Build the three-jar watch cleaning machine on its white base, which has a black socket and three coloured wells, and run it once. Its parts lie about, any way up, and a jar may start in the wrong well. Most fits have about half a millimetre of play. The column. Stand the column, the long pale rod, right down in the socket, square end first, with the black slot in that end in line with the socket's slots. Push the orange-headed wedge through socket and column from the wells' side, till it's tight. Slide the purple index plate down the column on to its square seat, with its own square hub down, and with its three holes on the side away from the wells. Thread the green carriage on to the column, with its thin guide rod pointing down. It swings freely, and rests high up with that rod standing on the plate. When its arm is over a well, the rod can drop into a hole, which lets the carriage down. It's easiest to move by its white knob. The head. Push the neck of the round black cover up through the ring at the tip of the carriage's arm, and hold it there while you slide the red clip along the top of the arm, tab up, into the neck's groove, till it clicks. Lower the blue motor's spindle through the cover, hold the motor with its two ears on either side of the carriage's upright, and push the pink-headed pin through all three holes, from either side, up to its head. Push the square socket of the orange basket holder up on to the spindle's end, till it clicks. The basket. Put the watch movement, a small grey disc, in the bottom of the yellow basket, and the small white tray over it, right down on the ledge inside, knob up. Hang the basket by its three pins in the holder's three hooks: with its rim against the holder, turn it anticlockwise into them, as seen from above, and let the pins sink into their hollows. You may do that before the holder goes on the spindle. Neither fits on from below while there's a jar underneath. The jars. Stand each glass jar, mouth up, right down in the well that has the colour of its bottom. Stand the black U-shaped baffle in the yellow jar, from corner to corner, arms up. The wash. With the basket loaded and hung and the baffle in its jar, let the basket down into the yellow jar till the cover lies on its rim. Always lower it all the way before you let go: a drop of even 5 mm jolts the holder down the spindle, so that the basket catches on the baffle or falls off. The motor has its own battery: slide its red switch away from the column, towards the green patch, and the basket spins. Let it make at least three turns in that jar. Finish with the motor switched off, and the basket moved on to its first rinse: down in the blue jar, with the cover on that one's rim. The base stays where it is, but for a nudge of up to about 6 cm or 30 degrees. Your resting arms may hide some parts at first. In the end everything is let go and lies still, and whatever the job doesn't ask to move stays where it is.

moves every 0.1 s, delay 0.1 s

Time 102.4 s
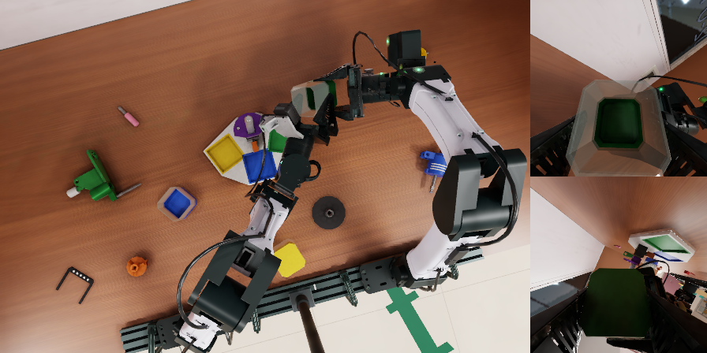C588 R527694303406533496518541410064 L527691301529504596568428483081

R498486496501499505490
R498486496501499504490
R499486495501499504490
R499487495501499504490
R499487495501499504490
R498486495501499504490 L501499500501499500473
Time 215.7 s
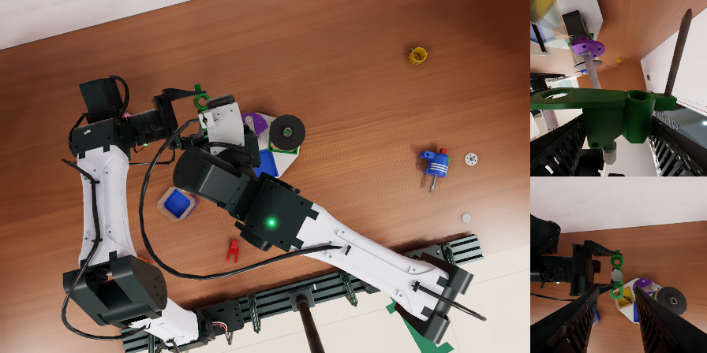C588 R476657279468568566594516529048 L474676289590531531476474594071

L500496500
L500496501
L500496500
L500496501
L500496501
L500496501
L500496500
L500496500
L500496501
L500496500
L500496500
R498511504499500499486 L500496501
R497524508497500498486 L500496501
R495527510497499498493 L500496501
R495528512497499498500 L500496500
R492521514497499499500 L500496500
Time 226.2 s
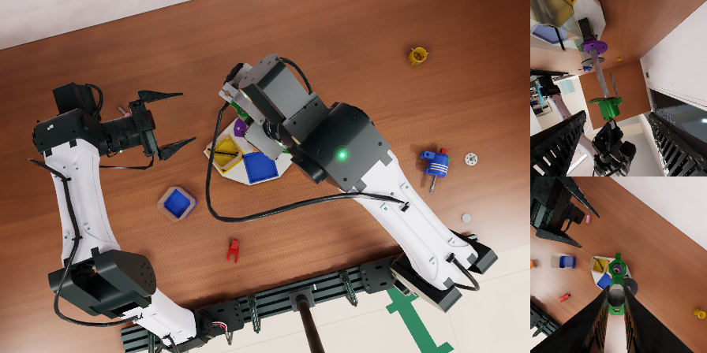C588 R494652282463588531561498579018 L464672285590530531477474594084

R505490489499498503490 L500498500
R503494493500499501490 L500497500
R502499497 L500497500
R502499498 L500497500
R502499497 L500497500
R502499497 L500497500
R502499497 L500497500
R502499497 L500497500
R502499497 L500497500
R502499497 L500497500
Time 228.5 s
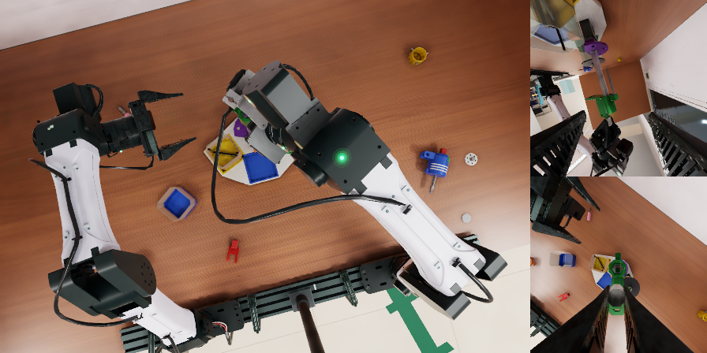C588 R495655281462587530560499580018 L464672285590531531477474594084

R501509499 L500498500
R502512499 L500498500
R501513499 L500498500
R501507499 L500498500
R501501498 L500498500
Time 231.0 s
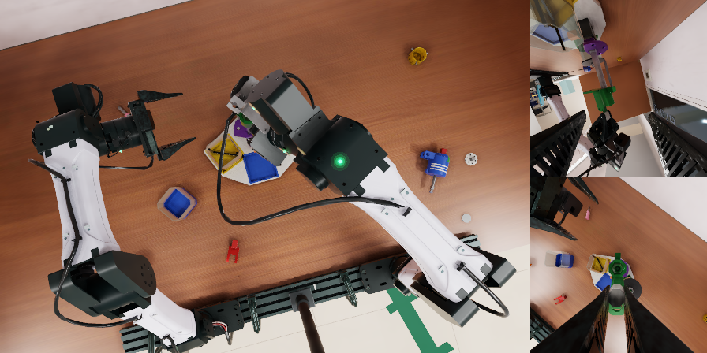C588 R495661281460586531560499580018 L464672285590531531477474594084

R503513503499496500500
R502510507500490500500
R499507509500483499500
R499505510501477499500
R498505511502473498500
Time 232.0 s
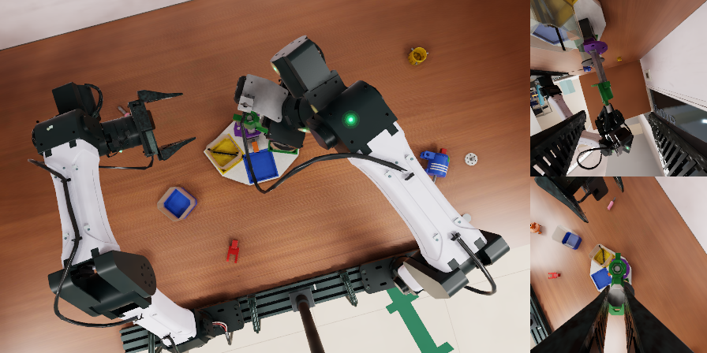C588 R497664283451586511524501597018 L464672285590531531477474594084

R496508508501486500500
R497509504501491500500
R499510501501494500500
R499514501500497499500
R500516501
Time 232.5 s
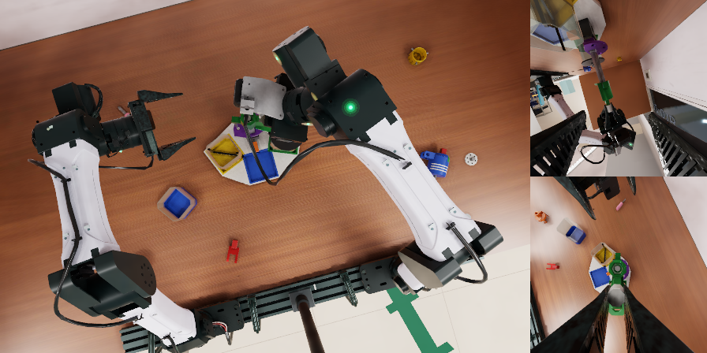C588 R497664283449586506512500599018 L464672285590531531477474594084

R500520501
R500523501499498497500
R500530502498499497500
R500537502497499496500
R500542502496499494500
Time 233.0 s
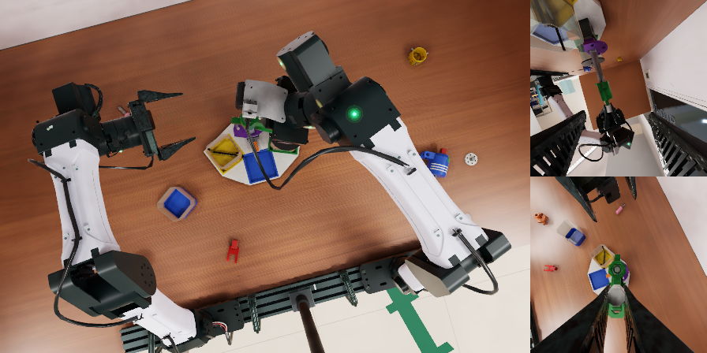C588 R497664283445583509511497599018 L464672285590531531477474594084

R501547502495499493500
R501539502496499493500
R501529501497499494500
R500523501498499494500
R500523500498498494500
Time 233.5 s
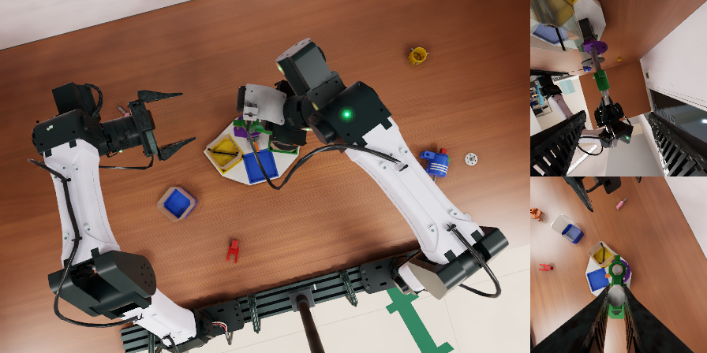C588 R497671283446584507511498599018 L464672285590531531477474594084

R500522500498498494500
R500522501498499494500
R500522501498499494500
R501522501498499494500
R501522501498499494500
R501522501498499494500
R501522501498499494500
R501522501498499494500
R501521501498499495500
R501517501498499496500
R501507501
hold
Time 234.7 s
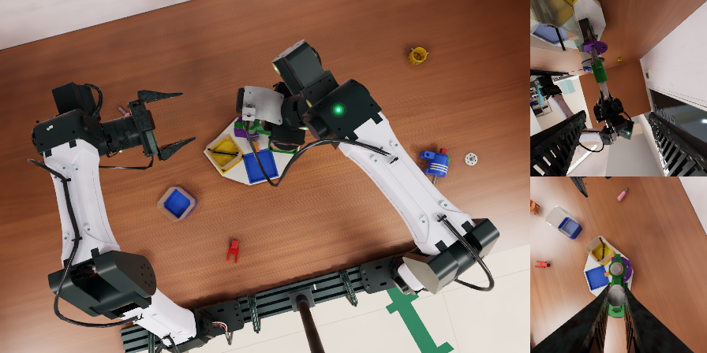C588 R497676283449586505509500600018 L464672285590531531477474594084

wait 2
R499501500
R499501500
R498503500499501500500
R498503500
R498506500
R498509500
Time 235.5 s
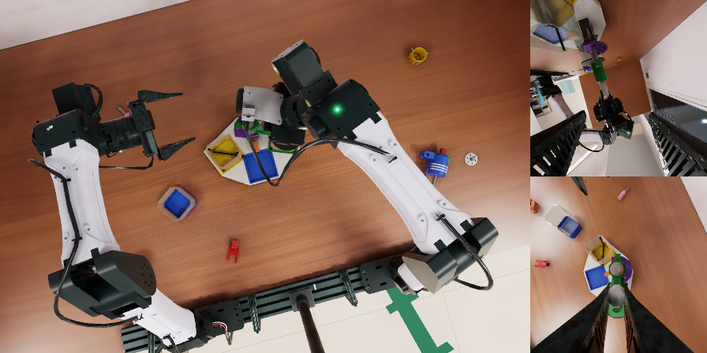C588 R497677283449586505509500600018 L464672285590531531477474594084

R499511499
R499511499
R499510499
R499509499
R499509499
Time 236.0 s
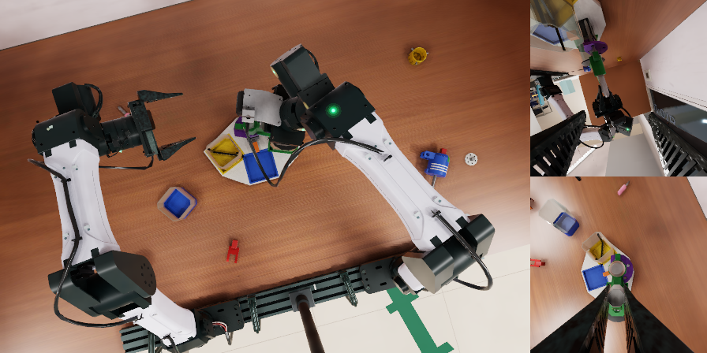C588 R497681283450586504509500600018 L464672285590531531477474594084

R499509499
R499509500
R499510500
R500510499
R501510499
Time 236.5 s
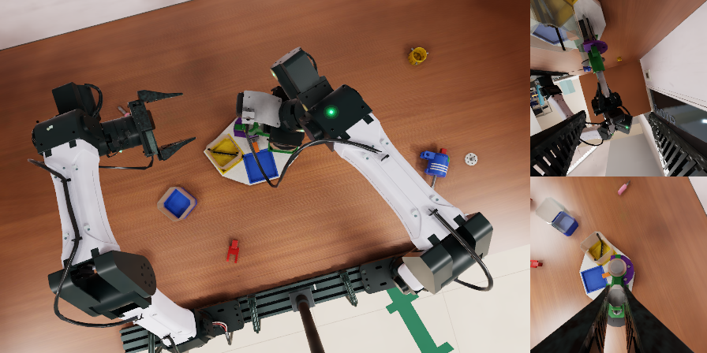C588 R496683283448585505509500600018 L464672285590531531477474594084

R500504500500501500500
R500499502502501501500
R500500502
hold
hold
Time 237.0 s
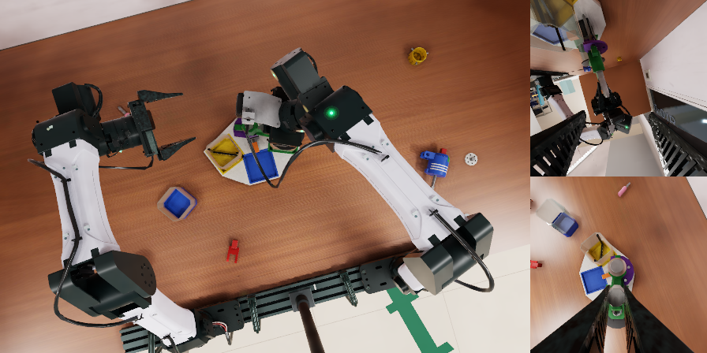C588 R496683283448585505508500600018 L464672285590531531477474594084

hold
hold
hold
hold
hold
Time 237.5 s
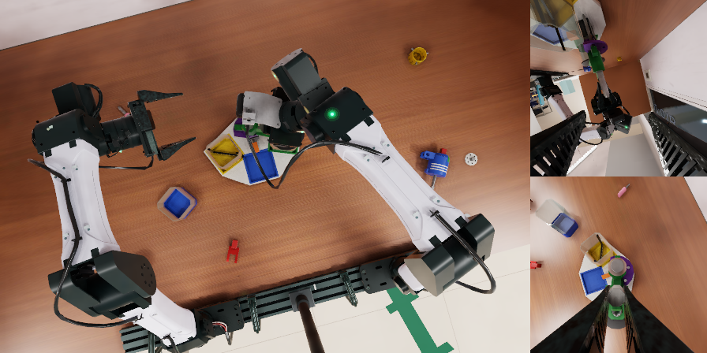C588 R496683283447585505509499600018 L464672285590531531477474594084

hold
hold
hold
R500500502500500499514 L504504492504506505500
R500499502500500500509 L507507484507511510500
L509514473513516517500
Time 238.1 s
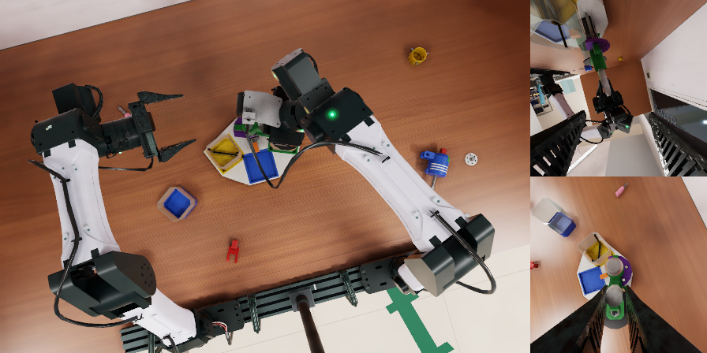C588 R497683284448585508510497599027 L464671283590531529479474594084

R497498498 L511522464516520521500
R502487499499499502500 L512525458517523523494
R507476501500500502500 L512525457518524524494
R508471499 L513526458517525525494
R507465502502499504500 L514528458515526525500
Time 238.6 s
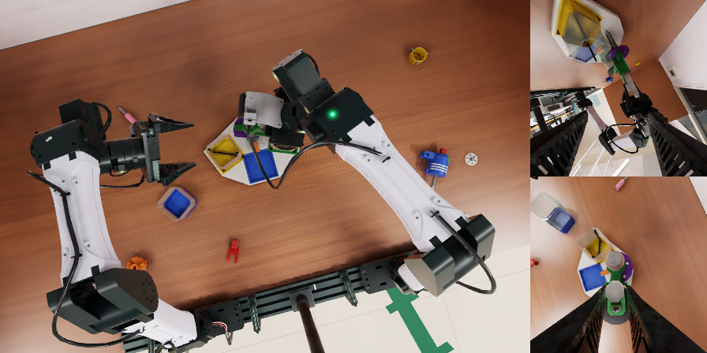C588 R498684284450587507510498599027 L466675270586548518507454589078

R506465501503498505500 L513529458514526525500
R505465500503498506500 L511530457513525524500
R502471497502498505500 L510530456512525524495
R499476495501497505500 L509530457512525524495
R497477495501497505500 L508530457512525525495
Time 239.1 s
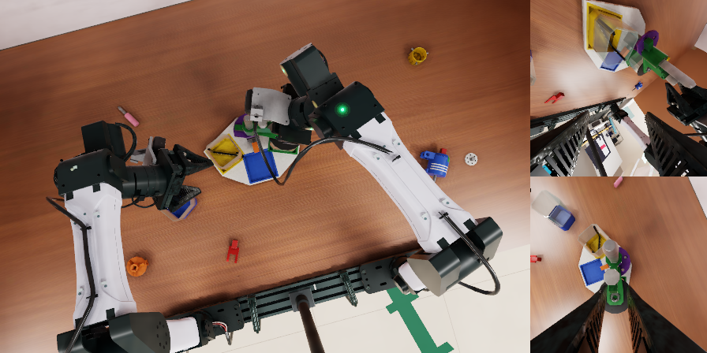C588 R501681284452587506511499599027 L471682255572569508545445570073

R497477496502498506500 L507530457511524525500
R496477496502498506500 L506529456510523525500
R496477496501498506500 L505529457510523525500
R497478495501498505500 L504530457510523525500
R497478495501498505500 L503530458509523525500
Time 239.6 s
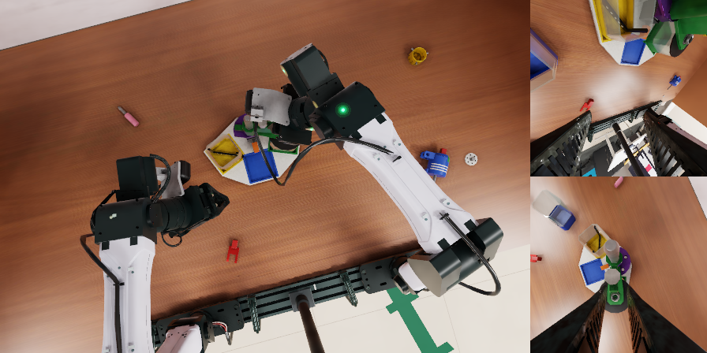C588 R501681284452587506511499599027 L475688239551586508577451541070

R497478495501498505500 L502530458509522525500
R497478496501498505500 L501530460509521526500
R497478496501498505500 L500529460510520526500
R497478496501498505500 L499529461509519526500
R496478496501498506500 L497528462509518526500
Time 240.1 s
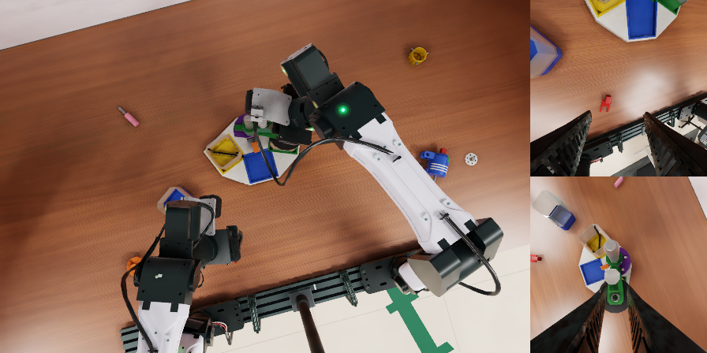C588 R501681284452587506511499599027 L479695224528595514595470507070

R497478496501498505500 L496528465510517526500
R496479497501498506500 L494529474509513523500
R496480497501498506500 L492531482507508520500
R496481497501498505500 L490532492502502515500
R496481497501498505500 L490530496499499512500
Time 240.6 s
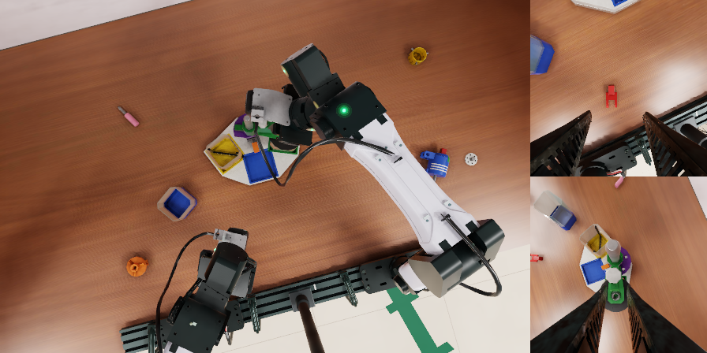C588 R502680284452587506511499599027 L482703213512596525598493481070

R496481497501498505500 L490523498497498509500
R496481497501498505500 L491518495496499508500
R496481497501498506500 L492514495497499506500
R496484498501498505500 L493513496497499506500
R497490498500499504500 L493513495497499506500
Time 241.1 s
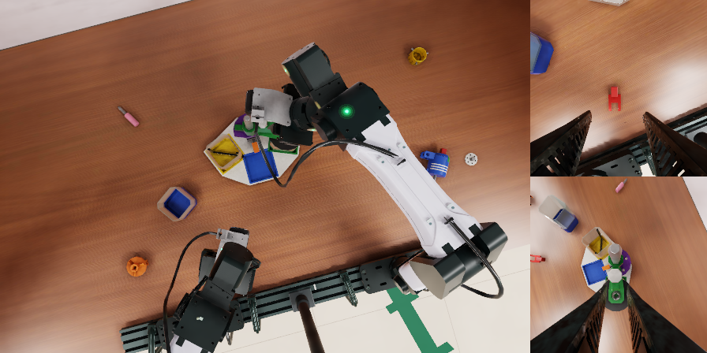C588 R501677283450586507510498599027 L481706213508596525598497481070

R498494499 L493512496497499506500
R499496499 L493512496497499506500
R499496499 L493512496497499506500
R499496499 L494512496497499506500
R499496499 L494512496497500506500
R499496499 L494512496498500506500
R499496500 L494512496498500505500
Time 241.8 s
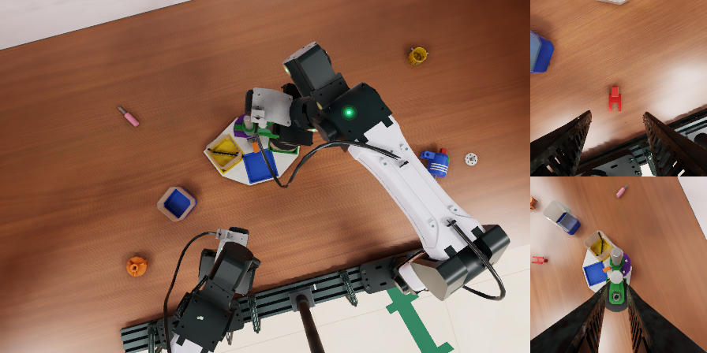C588 R501676283449586506509498600027 L481706213508596525598497482070

R500497500 L494512496498500505500
R500498500 L494512495497500505500
L494512495497500505500
L492515493496500507500
L489519492496500509500
L489519492496500509500
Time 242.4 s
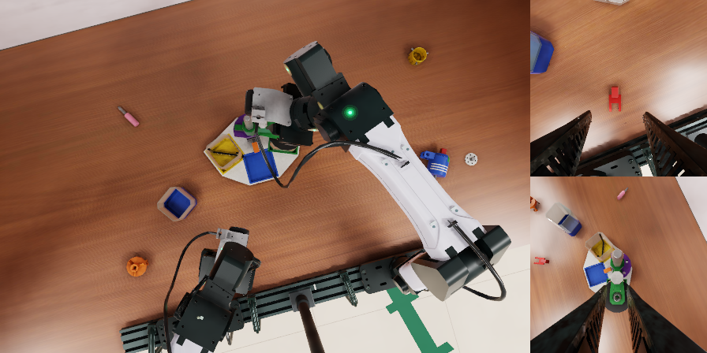C588 R501676283448585506509499600027 L481707213507597525598497482070

L491516493496500508500
L495509496498500505500
L498505498499500503500
L498505498
L498505498499500503500
L498506498499500503500
L497506498498500503500
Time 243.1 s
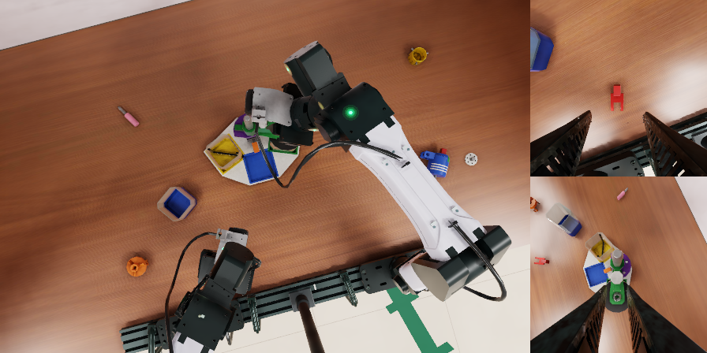C588 R501675283447585506509498600027 L480708212506597524598499482070

L497506498498500503500
L497505498499500503500
L497505498499500503500
L497506498499500503500
L497506498498500503500
L497506498498500503500
L497506498499500503500
L497505498499500503500
L497506498498500503500
R494491491500492500524 L485488507504495503500
R488481483499485500524 L474471515509490503500
R482472472500476502512 L459458521514484504500
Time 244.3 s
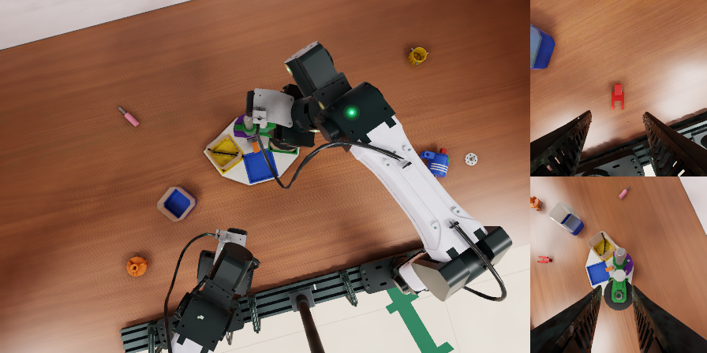C588 R501673281448585504507500600045 L479706212505597525599499485070

R477474465500470503500 L449454523515482505500
R474495457498465502500 L443458519513481506500
R473511456498463502500 L444459517511482506500
R476536454496463501500 L445461518509483506500
R478553451495463500500 L445463519508483506500
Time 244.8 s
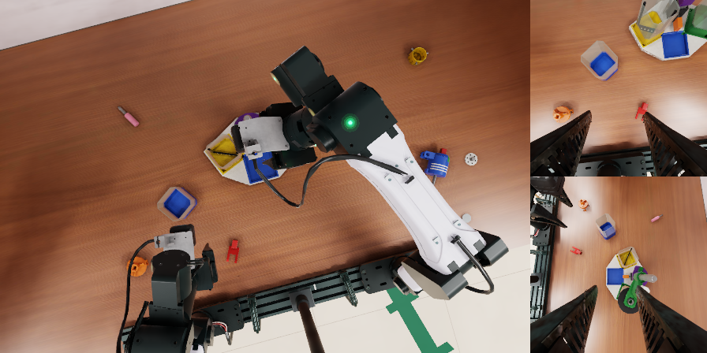C588 R496662266447584484471500596051 L459687220493589545599500516070

R481563448494462499500 L447465517508483505500
R482565448495462499500 L449468516507484504500
R483562449495463500500 L459474513506487502500
R485561448495463500500 L467480512505489501500
R486561448495463500500 L477487509503492500500
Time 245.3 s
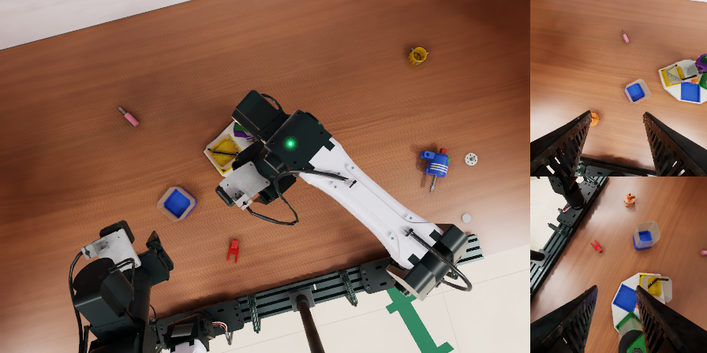C588 R490679246459582460431501573051 L438672226475581553591500542070

R487561448496463500500 L482491508502494500500
R484556451497464502500 L489499504500497501500
R482550453498465503500 L494506501498499501500
R490550459497471501500 L496506500
R496550465497478499500 L496506500
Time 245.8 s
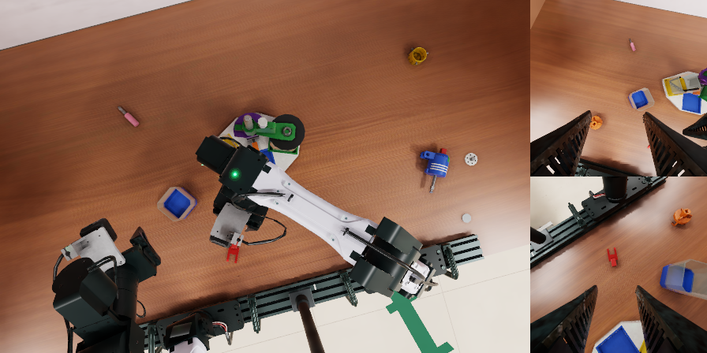C588 R484697228479580444406500535051 L434669227472580553588499547070

R499540476498487499500 L496506500
R504534482498493498500 L496506500
R506527487497496496500 L496506500
R507521488497497495500 L497507500
R506518489497497495500 L498507500
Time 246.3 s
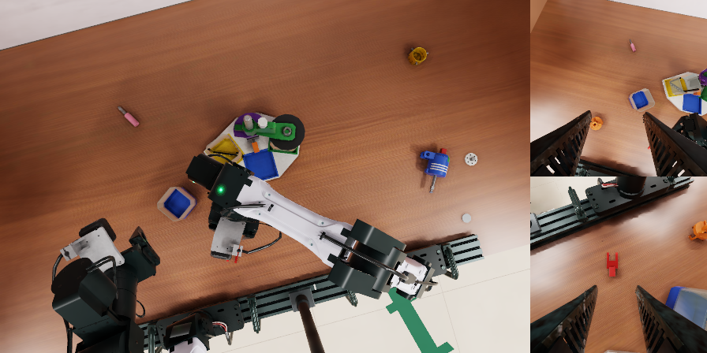C588 R482705223483580443403495522051 L433669227472580553588500547070

R506518489497498495500 L499507499
R506518489497498495500 L499506499
R507518489497498494500 L499506499
R507517489497498494500 L499506499
R506517489497498494500 L499506499
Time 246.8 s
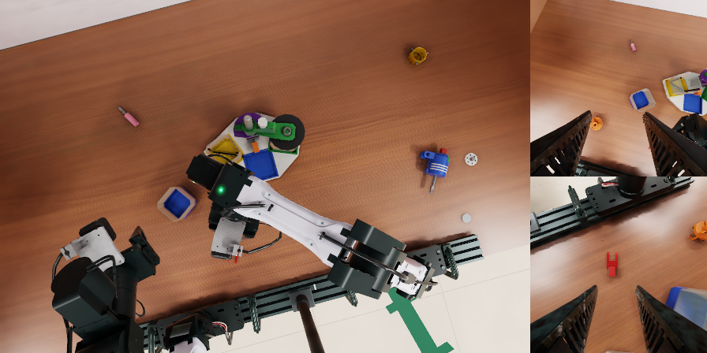C588 R482705223483580443403495522051 L433669227472580553588500547070

R506517490497498495500 L499506499
R506517490497498495500 L499505500
R506517490497498495500 L499503500
R506517489497498494500
R506517489497498494500
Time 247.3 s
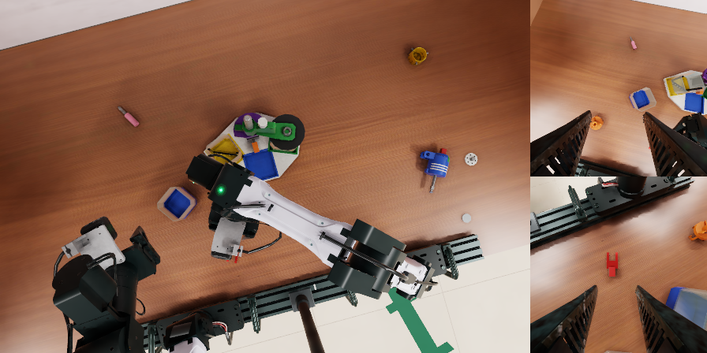C588 R482705223483580443403495522051 L433671227472581552588500547070

R506517490497498495500
R506517490497498495500
R506517490497498495500
R500500500500500500500
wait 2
R500501497
R501505494499499498500
R504514489497497496500
R506518487497497494500
R506517490497498495500
R506517490497498495500
R506517490497498495500
R506517490497498495500
R507517490497498494500
R507517490497498494500
R506517491497498495500
R506517491497498495500
R506517491497498495500
R506517491497498495500
R506517491497498495500
R506517491497498495500
R506516492497499495500
R504512495498499496500
R502506498
R500502499
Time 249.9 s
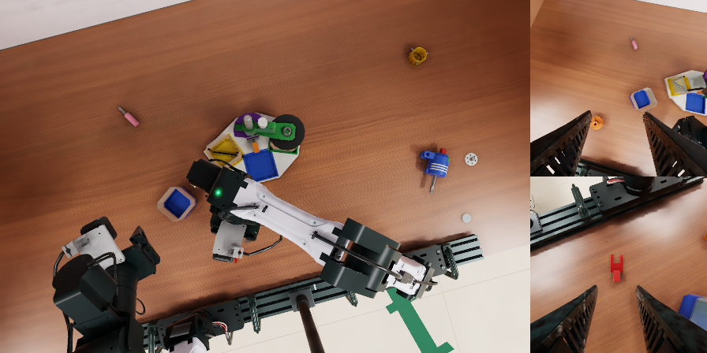C588 R484709220487579441402499520051 L433671227472581551588500548070

R500502499
R500502499
hold
R500502499
R500502500
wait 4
R498511495500500500487
R497521491500501500487
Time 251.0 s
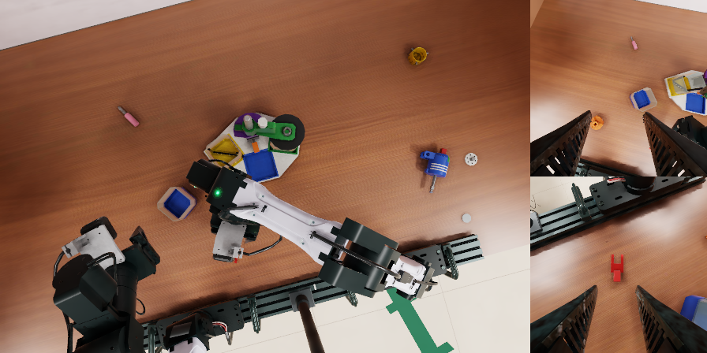C588 R483709220487579441402499519048 L433671227472581551588500548070

R499526487499501498493
R503526487498501496500
R503520490498501496500
R503516492499501497500
R502509495
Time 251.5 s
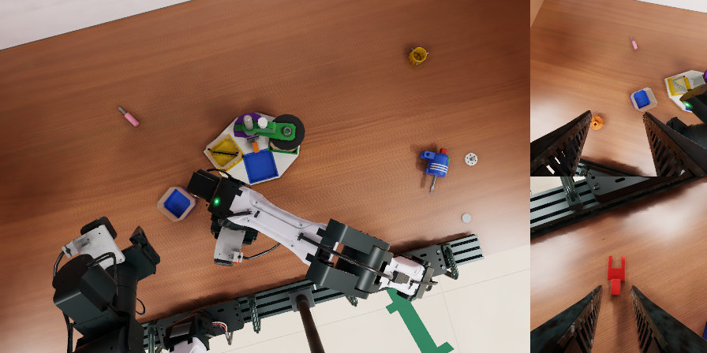C588 R483719216488579440402499517039 L433671227472581551588500548070

R502504497
R502502499
R502502500
R502502499
R501501500
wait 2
R501501500499502499467 L501500500
R501501500499502499467 L501500501
